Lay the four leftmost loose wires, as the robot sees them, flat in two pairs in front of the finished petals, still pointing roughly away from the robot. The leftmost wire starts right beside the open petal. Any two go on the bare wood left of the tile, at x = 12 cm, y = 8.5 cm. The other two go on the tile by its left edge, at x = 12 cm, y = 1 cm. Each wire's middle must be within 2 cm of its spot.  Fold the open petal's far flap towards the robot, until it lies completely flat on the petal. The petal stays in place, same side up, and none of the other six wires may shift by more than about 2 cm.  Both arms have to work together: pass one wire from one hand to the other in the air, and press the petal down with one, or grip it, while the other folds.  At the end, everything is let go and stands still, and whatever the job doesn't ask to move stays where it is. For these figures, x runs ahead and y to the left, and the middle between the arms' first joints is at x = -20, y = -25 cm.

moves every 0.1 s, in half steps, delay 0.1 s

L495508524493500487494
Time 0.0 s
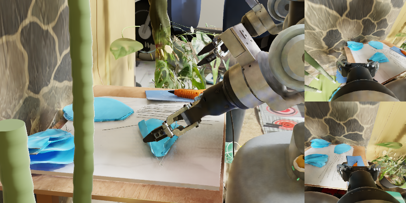C520 R532582566420558511511496599103e676506543 L499580434430558543551498586104e632502390

L486516549484500474494
L475502572482504473488
L474500574483504476488
L473502571483504476488
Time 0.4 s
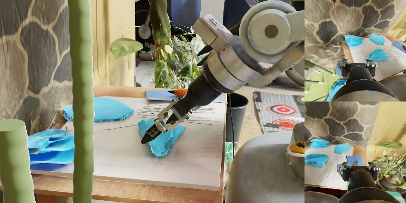C520 R532582566420558511511496599103e676506543 L497586443445576533550499586091e618506384

L475504572482504473488e238434331
L485518564474508467488e180408353
L495528563471506460488e175422425
L492528543468494461488e219452488
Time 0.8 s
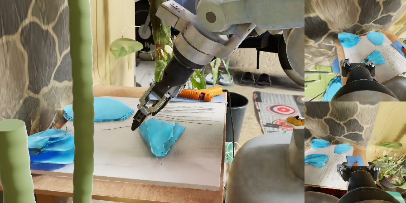C520 R532582566420558511511496599103e676506543 L493586459459586530550494586076e582503371

L482524527468484466488e281488535
L477518531473478469488e335522564
L469508543480476474488e380546583
L469506552488478478488
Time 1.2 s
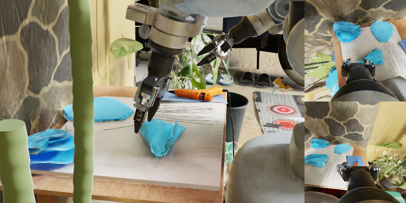C520 R532582566420558511511496599103e676506543 L492591466479597509537499593060e548504377

L476508548491476478488
L477512545492474476488e424522578
L476512548494474477488e420504574
L469512547495470488488
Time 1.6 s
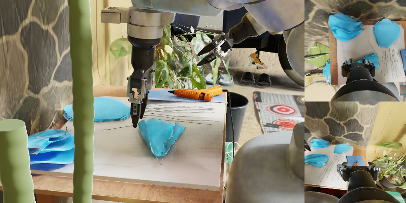C520 R532582566420558511511496599103e676506543 L489593475496600502519499598045e535512393

L471514557496468498488
L483518561498468499488e465510561
L481518560500466500488e460500556
L476516557499466502488
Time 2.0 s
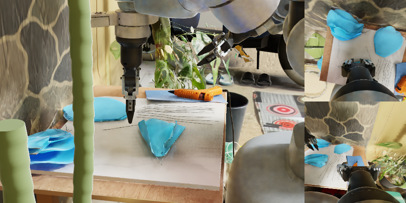C520 R532582566420558511511496599103e676506543 L485596487496600500495500600029e526514406

L480516557500468500488
L490510538500480500488e471490535
L488508528500484500491e466478523
L484508523497484501495
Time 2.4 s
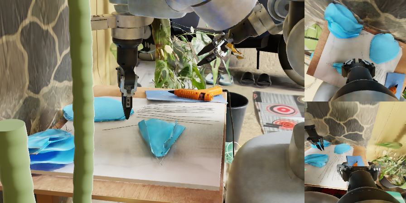C520 R532582566420558511511496599103e676506543 L482598496496600499478500597014e522515415

L487510529500484500500
L492508525500486500500
L491504513500492500500e472474511
L494504512500494500500e465466507
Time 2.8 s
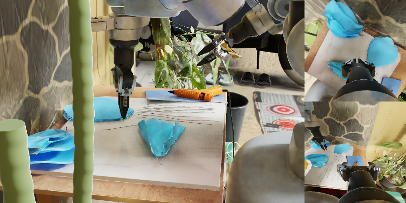C520 R532582566420558511511496599103e676506543 L482600502498600500469499595013e519513420

L487504504496494503500
L493506510497492501500
L496506516500492500500
L494506512500492500500e478478512
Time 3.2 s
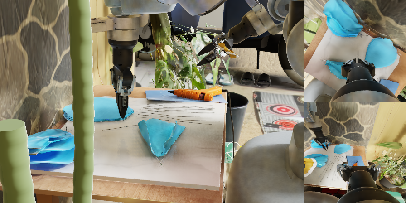C520 R532582566420558511511496599103e676506543 L480601503497600498464500593013e514509422

L493504510500494500500e473470509
L490500502
L496500500
hold
